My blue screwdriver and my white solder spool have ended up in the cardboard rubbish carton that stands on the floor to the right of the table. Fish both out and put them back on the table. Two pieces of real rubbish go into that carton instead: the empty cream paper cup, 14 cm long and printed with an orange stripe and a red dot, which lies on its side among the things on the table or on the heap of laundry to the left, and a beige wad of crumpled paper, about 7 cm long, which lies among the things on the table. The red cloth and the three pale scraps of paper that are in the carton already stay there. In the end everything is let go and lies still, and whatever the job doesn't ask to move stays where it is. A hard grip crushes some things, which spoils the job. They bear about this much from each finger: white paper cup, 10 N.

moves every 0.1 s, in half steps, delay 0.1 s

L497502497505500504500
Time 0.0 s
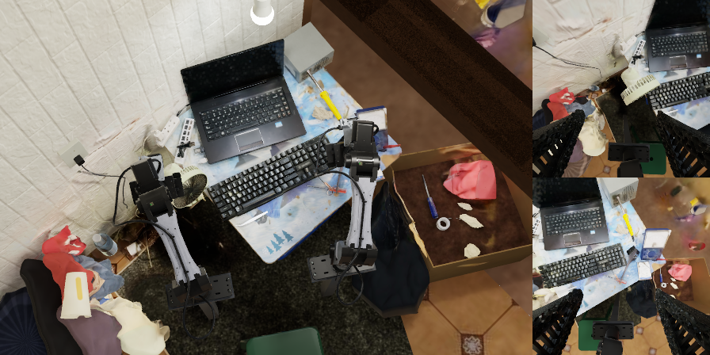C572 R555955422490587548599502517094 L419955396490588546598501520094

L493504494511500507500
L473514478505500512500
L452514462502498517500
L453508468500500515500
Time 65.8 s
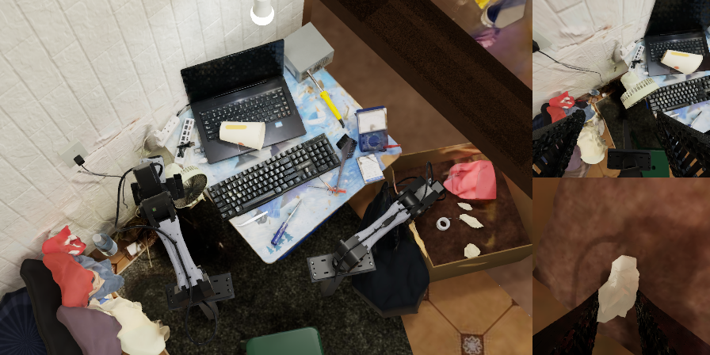C572 R639999432504595530572518434042 L419955396489585552598501520093

R513486527509496498500
R510486524506496500500
R510486524506496500500
R508486523506496500500
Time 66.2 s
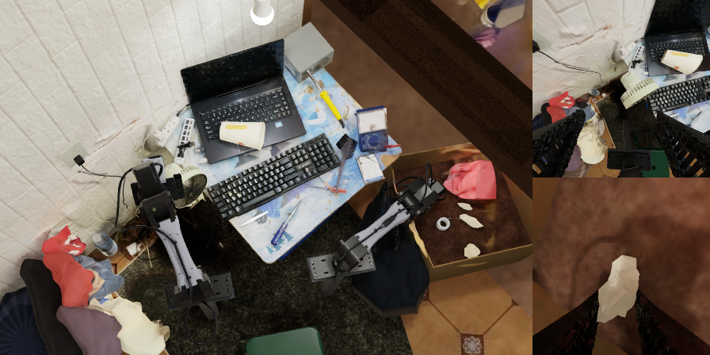C572 R639999433504595531573518434042 L419955396489585552598501520093

R507486521506496500500
R505486520506496500500
R505486520506496500500
R505486520506496500500
R505486520506496500500
R505486520506496500500
R505486520506496500500
R505486518
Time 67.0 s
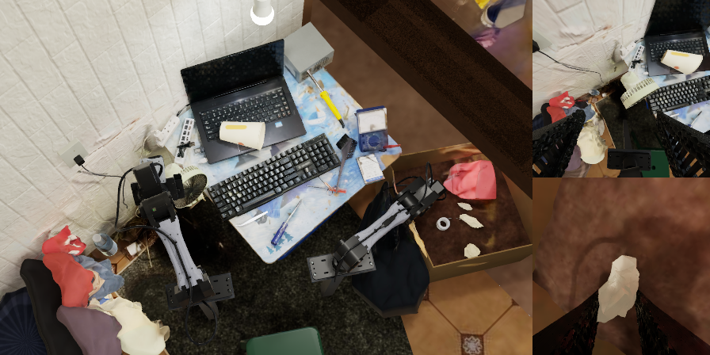C572 R639999433504595532573519434042 L419955396489585552598501520093

R508486515
R511488511
R511488511
R511488511
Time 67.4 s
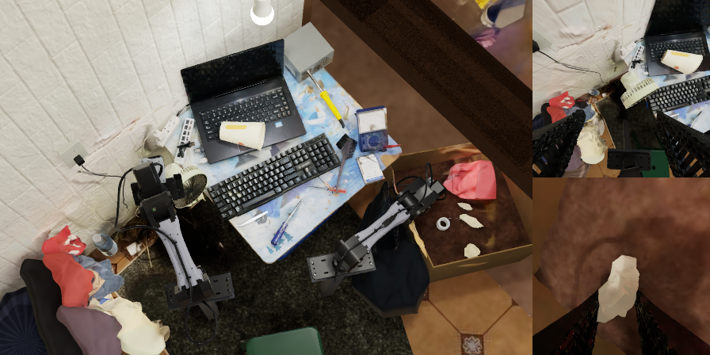C572 R639999434503594533573520435042 L419955396489585552598501520093

R511488511
R511488511
R511488511
R510490509
R509492507
R507492504
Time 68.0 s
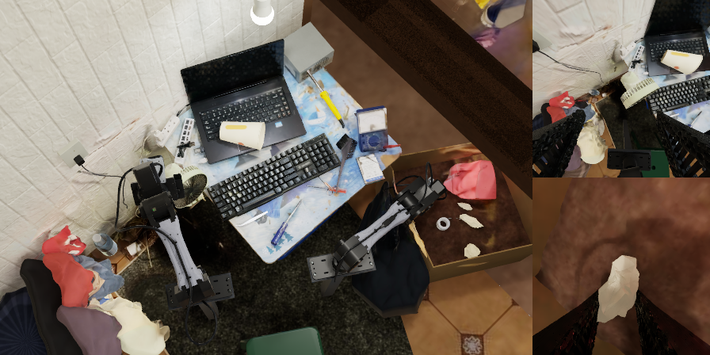C572 R640999434503594533574520435042 L419955396489585552598501520093

R507492504
R507492504
R507492504
R507492506
R507492506
R507492506
R505492504
R505494504
R505494504
R505494504
R505494504
R505492504500502500522
R505494504500502500522
R506494502500502500513
R506494502
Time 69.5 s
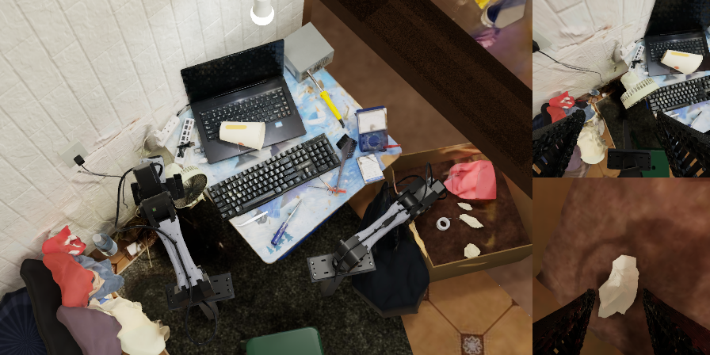C572 R640999435504594534574520436063 L419955396489585552598501520093

R502496501
R502496501
R515478512503500497500
R529460523504500493500
R539424525505506491500
R549388526506510487500
R544352506502518486500
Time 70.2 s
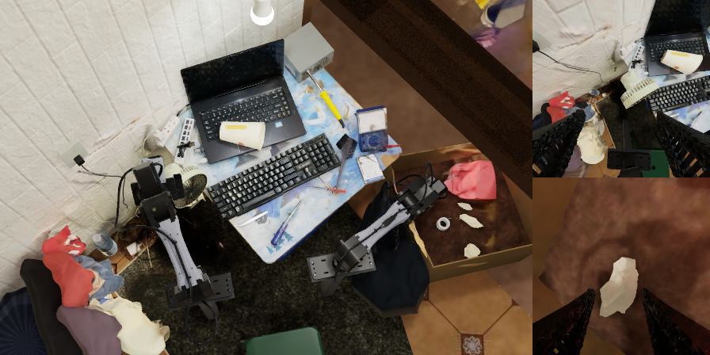C572 R640999435503594534574520435063 L419955396489585552598501520093

R541336488500526484500
R549352457495534482500
R562374434491540481500
R576420419488540482505
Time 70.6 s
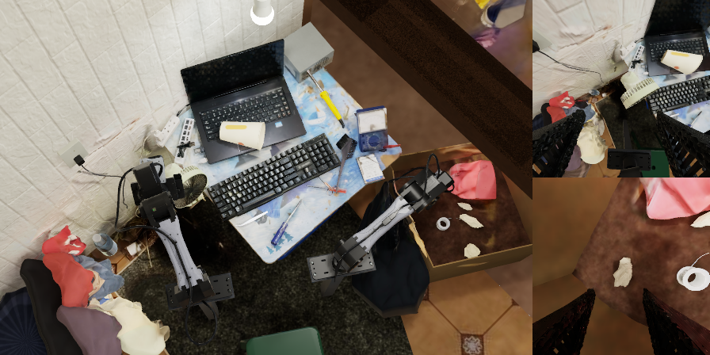C572 R645999433512594533568516429063 L419955396489585552598501520093

R579454410485538486505
R578474413485534488500
R550482437488524491500
R550488445488522491500
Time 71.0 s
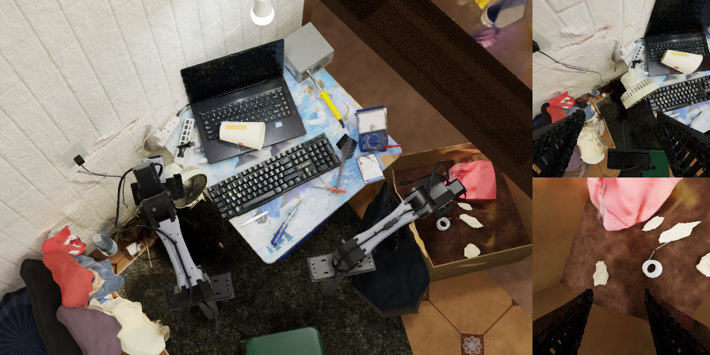C572 R656999420521594525557509419067 L419955396489585552598501520093

R557494443488524491500
R569500436486528490500
R554502446488524492500
R530536450488518499500
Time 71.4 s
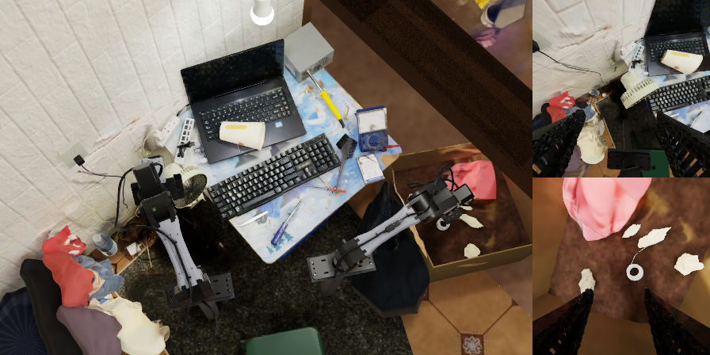C572 R667999416530593522551504414067 L419955396489585552598501520093

R500566456488512505500
R488582461488510507500
R481578464489508509500
R488562470490506506500
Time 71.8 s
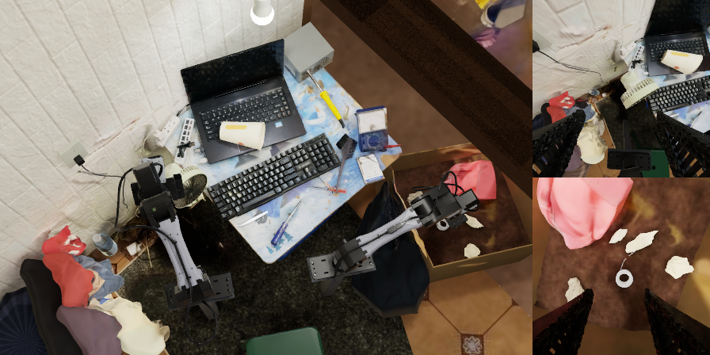C572 R668999412529594519549503413067 L419955396489585552598501520093

R494546478491506502500
R496538478493506502500
R494540476493506502500
R492542475493506502500
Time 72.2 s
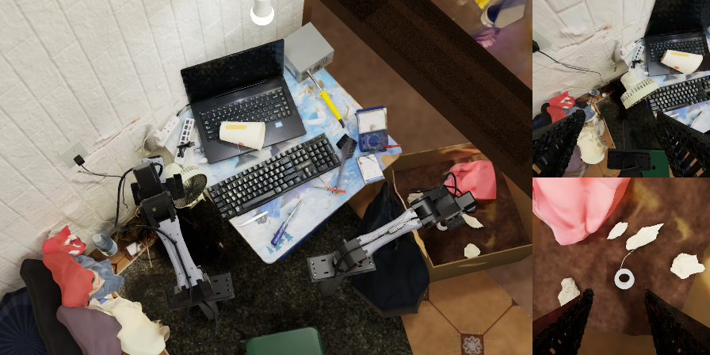C572 R668999413529594519549503413067 L419955396489585552598501520093

R490542475493506502500
R488542476493506502500
R491534479493506502500
R493526479494506500500
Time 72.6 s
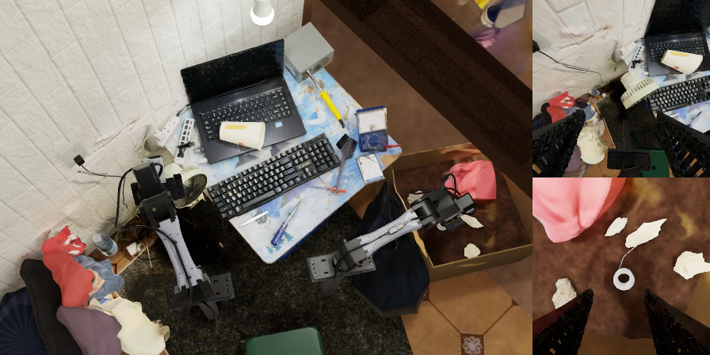C572 R668999412528594519548503413067 L419955396489585552598501520093

R495522480494506500500
R495520480494506500500
R495520480494506500500
R493520481494506500500
R493522479494506500500
R493520481494506500500
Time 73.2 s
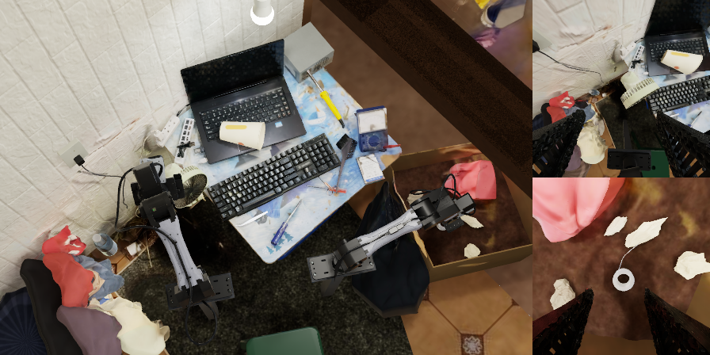C572 R668999412528594518548503412067 L419955396489585552598501520093

R494516484494504500500
R498514485496504499500
R497514487496504499500
R498514485496504499500
R498514485496504501500
R498514485496504501500
R495514486496504501500
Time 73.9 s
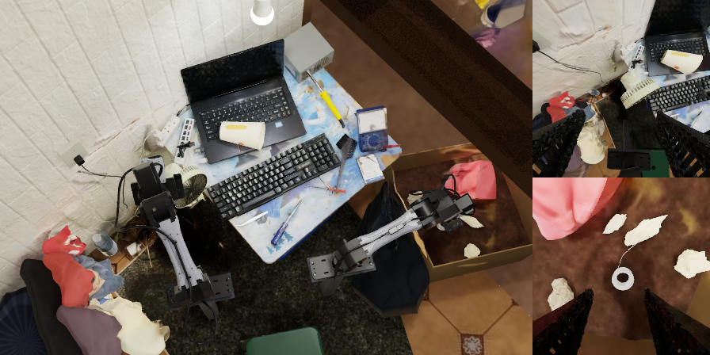C572 R668999411528594518548502412067 L419955396489585552598501520093

R494514486496504501500
R492516483496504501500
R492516483496504501500
R491538481494506500500
R491562479493506502500
R490588476491508502500
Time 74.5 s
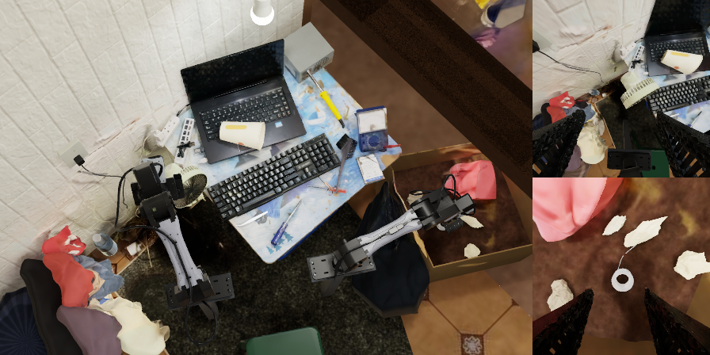C572 R668999411529594518548502412067 L419955396489585552598501520093

R488594474491508504500
R487574473491508504500
R489560478491508502500
R495550482493506502500
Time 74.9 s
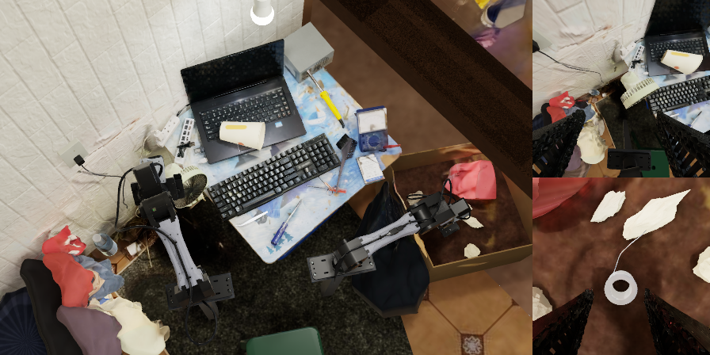C572 R667999410528595516547501412067 L419955396489585552598501520093

R498540485494506500500
R488542482493506504500
R481542478492506506500
R483542479492506506500
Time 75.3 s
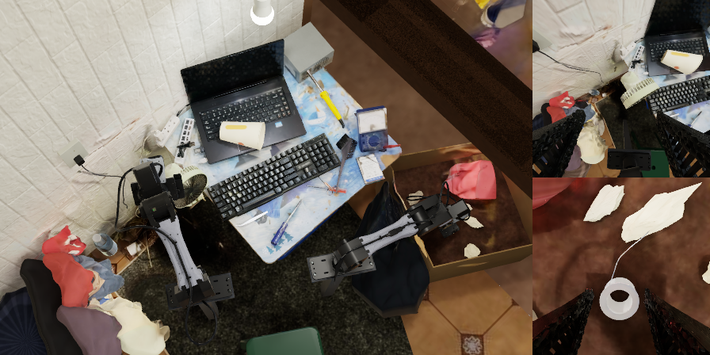C572 R669999411530594516547500412067 L419955396489585552598501520093

R481536478492506506500
R481526478492506506500
R483518479494506507500
R489508489496504505500
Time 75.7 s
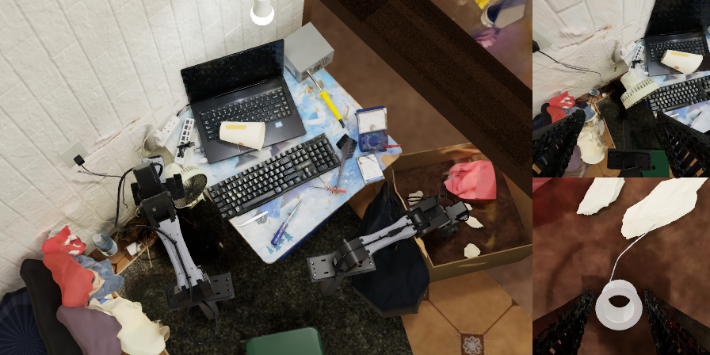C572 R669999411530594516547500412067 L419955396489585552598501520093

R495500496499502504500
R495500495
R495502495
R496502493
R496502493
R494502492
R493502494
R493502494
R494502492
R496502493
R495502495
R495502495
R496502493
R496502493
R496502493499502504494
R495502495499502504494
R496502493499502504488
